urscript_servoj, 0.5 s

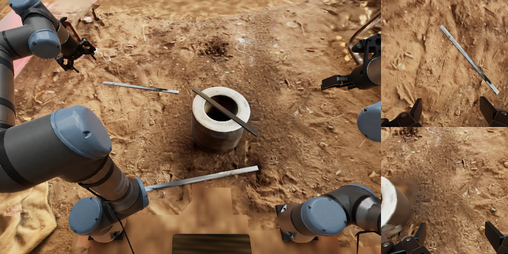R joints -71 -54 -112 -76 81 16, 382 -457 430, 48 -1 -88, 0 -100 2, 88. L joints -63 -93 -88 -78 80 -13, 587 500 360, 26 -6 -96, 60 -77 21, 88. Camera -91 35 941, 52 1 -85, 0 -100 -1
servoj([-1.2435, -0.9497, -1.9553, -1.3327, 1.4059, 0.2728]) # right
rq_move(0) # right
servoj([-1.0928, -1.6243, -1.5314, -1.3549, 1.3905, -0.2291]) # left
rq_move(0) # left

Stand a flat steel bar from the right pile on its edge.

servoj([-1.2906, -2.0482, -1.3033, -1.2823, 1.4927, -0.7873]) # left
